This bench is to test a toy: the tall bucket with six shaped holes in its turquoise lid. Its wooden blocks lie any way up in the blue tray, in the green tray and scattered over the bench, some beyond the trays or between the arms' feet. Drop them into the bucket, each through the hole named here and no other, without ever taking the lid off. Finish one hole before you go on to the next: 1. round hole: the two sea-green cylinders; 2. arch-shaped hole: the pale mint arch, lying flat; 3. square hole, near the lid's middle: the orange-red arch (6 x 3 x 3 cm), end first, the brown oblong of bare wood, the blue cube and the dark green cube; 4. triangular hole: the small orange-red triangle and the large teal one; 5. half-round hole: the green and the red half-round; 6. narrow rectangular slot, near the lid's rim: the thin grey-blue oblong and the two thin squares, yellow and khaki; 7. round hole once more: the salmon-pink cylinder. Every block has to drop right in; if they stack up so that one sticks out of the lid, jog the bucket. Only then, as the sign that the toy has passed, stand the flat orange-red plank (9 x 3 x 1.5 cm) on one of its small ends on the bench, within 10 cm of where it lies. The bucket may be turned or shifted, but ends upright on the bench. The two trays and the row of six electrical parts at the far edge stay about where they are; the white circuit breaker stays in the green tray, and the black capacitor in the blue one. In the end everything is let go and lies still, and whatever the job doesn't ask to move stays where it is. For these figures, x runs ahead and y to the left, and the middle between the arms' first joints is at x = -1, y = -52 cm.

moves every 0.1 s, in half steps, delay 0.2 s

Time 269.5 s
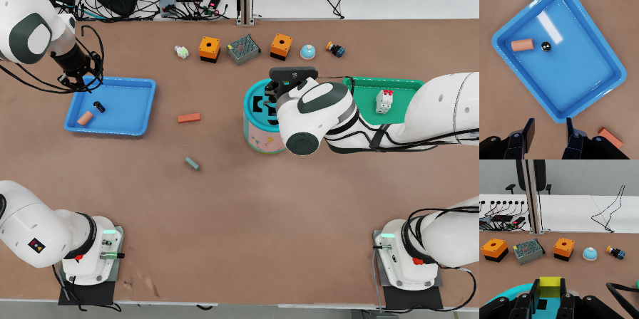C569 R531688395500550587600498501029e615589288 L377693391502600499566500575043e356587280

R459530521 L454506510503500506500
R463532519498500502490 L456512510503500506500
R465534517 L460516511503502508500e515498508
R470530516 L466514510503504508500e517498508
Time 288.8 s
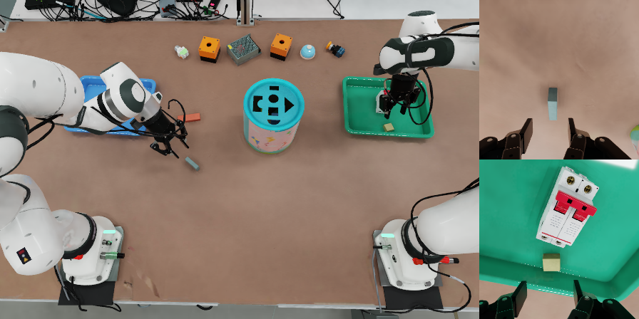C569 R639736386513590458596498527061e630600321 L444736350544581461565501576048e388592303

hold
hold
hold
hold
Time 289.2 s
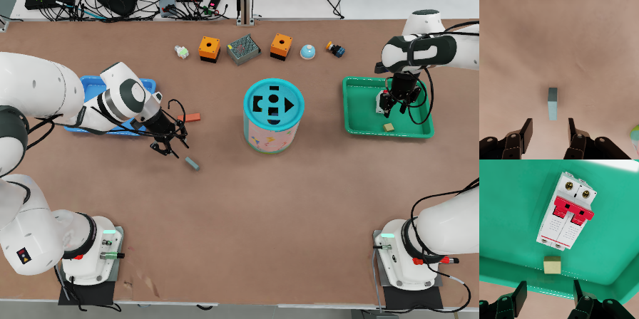C569 R639736387511591459597500526061e631600321 L444736350544581461565501576048e388592303

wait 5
R499508496 L502506498499500496500
R499516494 L505512495495500493500
R499526492 L507518493491500489500
R502536488 L507524491486502484500
R502540488 L507530493484504484500
R502540488 L508534497486504486500
R502536488498502500500 L512534504487504488500
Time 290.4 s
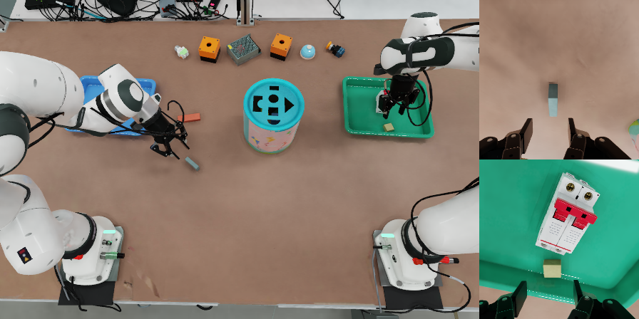C569 R639739387511591459597500526061e631601322 L444736349549577459564500576048e389592304

R504532488 L515532506487504488500
R503526490 L516530504487504488500
R503524490 L515528506489504488500
R503522490 L513528506489504490500
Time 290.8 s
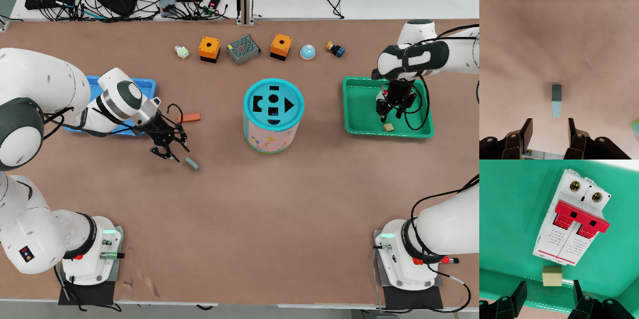C569 R639744386511590459596500526061e631603324 L445739347553572455565500576048e392595308

R503522490 L513528506491504491500
R505522491 L516530504491504491500
R506522489 L516534502493504493500
R506520489 L516540500495504495500
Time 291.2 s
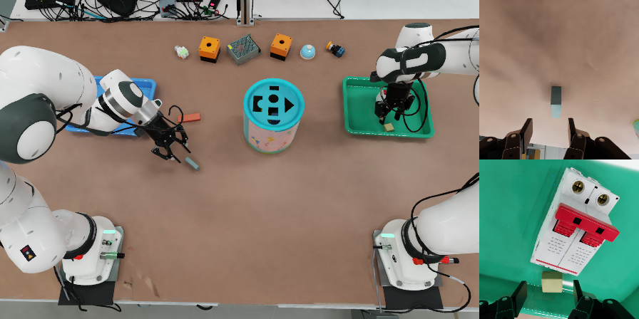C569 R639747385511590459596501526061e631604326 L445740347555568452565501576048e394597311

R506518489 L518542498495506495500
R505514491 L518542498497506495500
R505512491 L516540500497506495500
R505510493 L514536502496504497500
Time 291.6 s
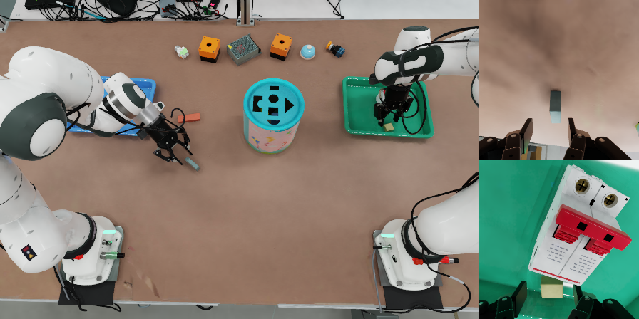C569 R639750385511590459596501526061e630605327 L447743346556566450566501575048e397599314

R505506493 L512534504
R505506493 L512530504
R505504493 L510526503
R505504493500504500460 L510524503
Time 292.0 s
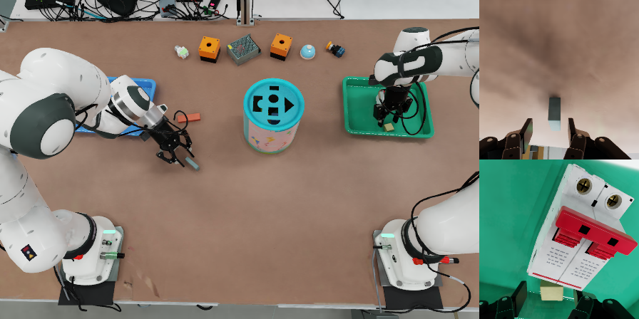C569 R639750385511590459596501527061e630605327 L448746345555566449567501574048e399601316

R505504493500504500460 L507520505
R503502494500504500460 L507520507
R503500496500502498460 L507518507
R500500500500502498470 L507518507
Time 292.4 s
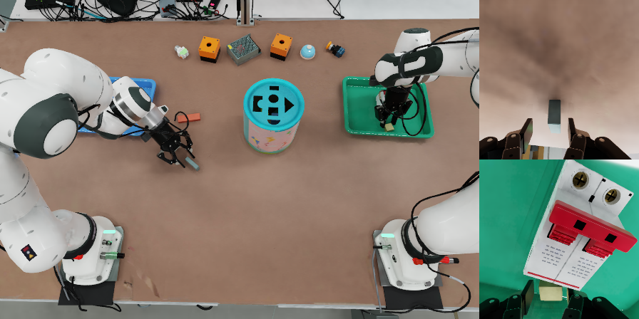C569 R640751384510590458597501526037e631605327 L448747345555566449567501574048e400602316

R500500500500500498470 L505518505
R500500500500500500470 L504514503
L502508500
hold
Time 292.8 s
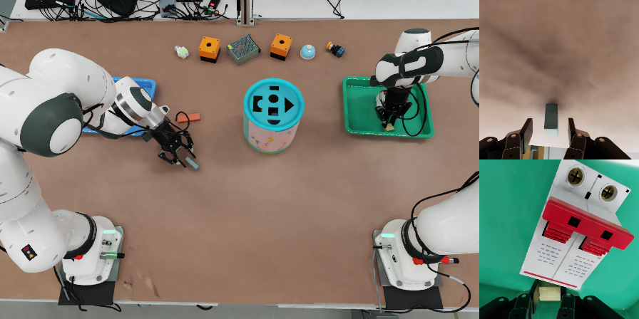C569 R640751384510590458597501524030e631605327 L449749346556565448568501574048e401603318

L502494500
L500492500
L500492500
L498492498
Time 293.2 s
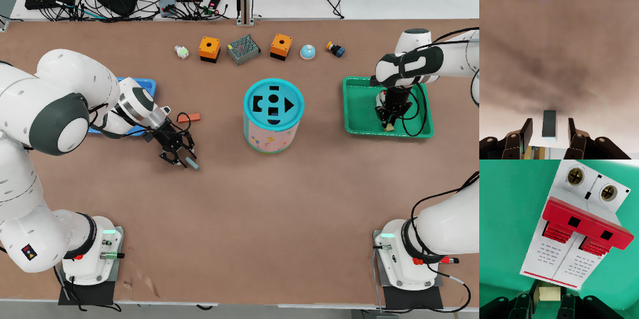C569 R640751384510590458597501524030e631605327 L449751346555565447568501573048e403605319

L500492498500500498460
L500492498500500498460
L500492498500500500460
L500494498502500500471
L498494498502500500485
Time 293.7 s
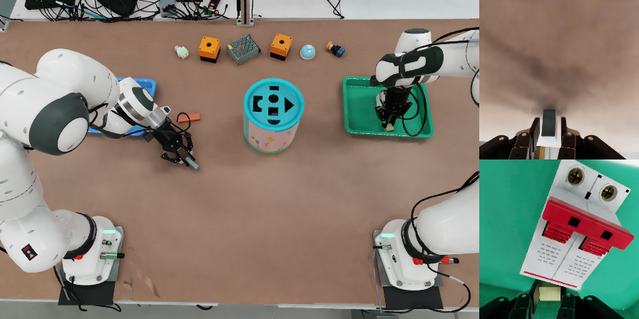C569 R640751384510590458597501524030e631605327 L449750346555564447568501573023e403605319

L498496498500500500485
L497498495500500500485
L495500495
L495502495
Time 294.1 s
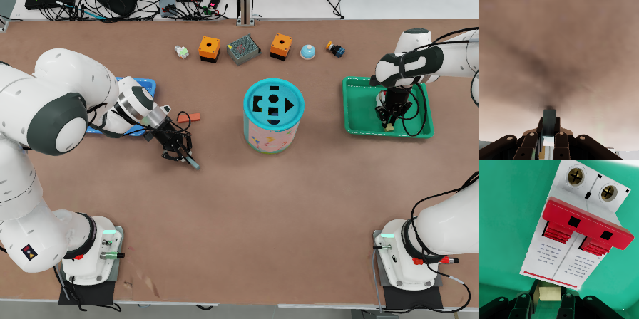C569 R640751384510590458597501524030e631605327 L449750346556564448568500573016e402605319

L496502497
hold
hold
hold
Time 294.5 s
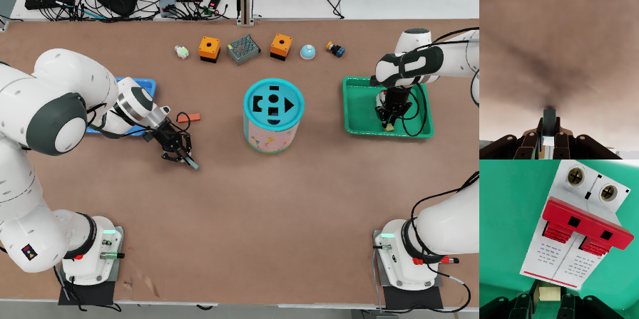C569 R640751384510590458597501524030e631605327 L449750346556564448568501573016e402604319

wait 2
R500494500
R500490500
R500478502
R500468502
R499452504 L500496500
R499436506 L500490500
R497422506 L500480500
R497416506 L498470500
R497432504 L496462497
R498450502 L493458495
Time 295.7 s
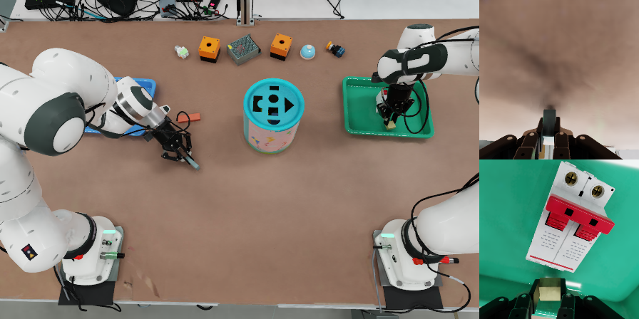C569 R640746384510591459597500524030e631603325 L450748346556564448568500573016e401604318

R498468500 L491460495
R498480498 L491464495497500506490
R498482498 L491468495497500506490
R498482498 L491474493497502508490
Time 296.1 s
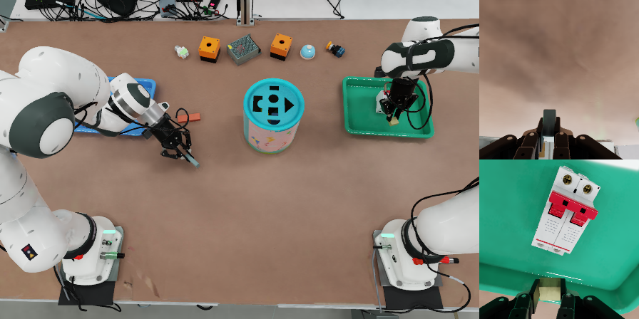C569 R640741385510591459597500524030e631601322 L450743347557564449568498573016e398601315

R498482500 L491476493495502507490
R499484504 L491478493495500507490
R499490504 L491480495495500507490
R500494502 L491486493495500505490
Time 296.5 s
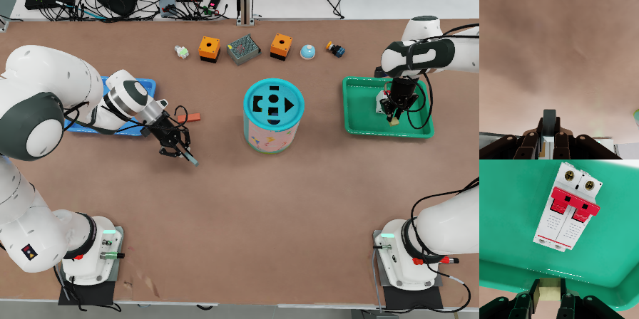C569 R639740385510590458597501524030e631601322 L450739347557564449568498573016e396598313

L493490493495502505490
L493494493495502505490
L493496493495502507490
L493496493495502507490
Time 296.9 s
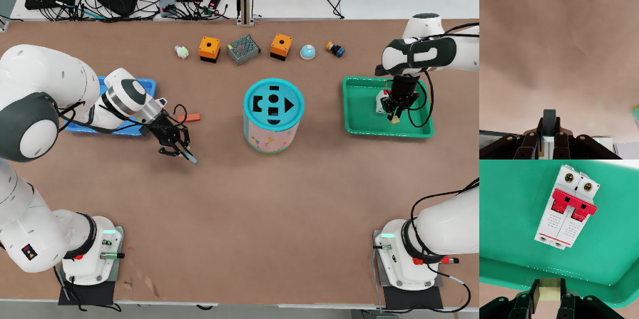C569 R639738385510590458597501525030e631600321 L450738347558564449568497573016e395597312

L493496493495502505490
L497494495
L499496496
hold
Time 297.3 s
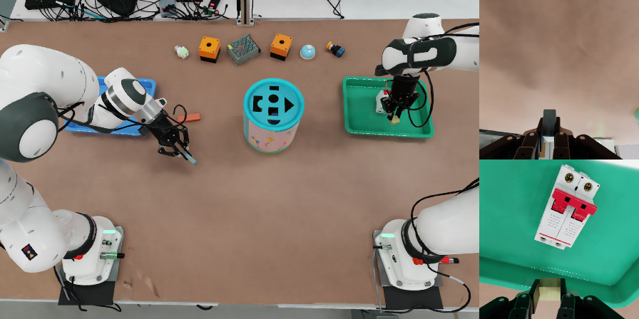C569 R639738385510590458597501525030e631600321 L449738346556565448568499573016e394597312

hold
hold
hold
hold
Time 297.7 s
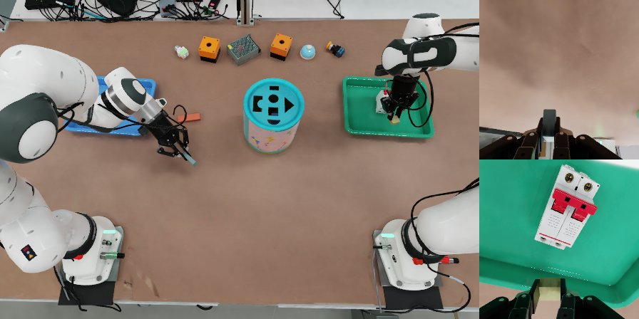C569 R639738385510590458597501525030e631600321 L449737345555564447568501573015e394597312

hold
L503488505
L505474505
L522446515513510492490
L535420525524518485490
L550406531533524478490
L556406534540528473490
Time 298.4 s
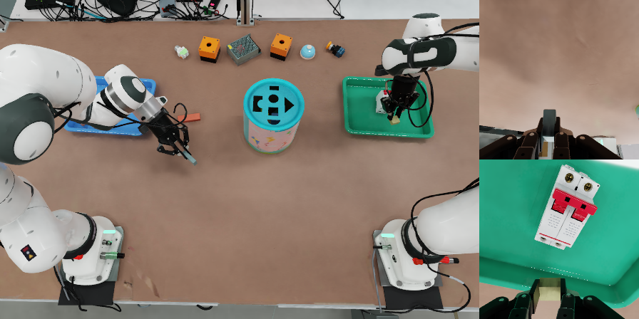C569 R639738385510590458597501525030e631600321 L450734346555565447570499571015e393596310

L554418536542532471490
L552432535544532474490
L551444537544534476490
L555450538546534476490
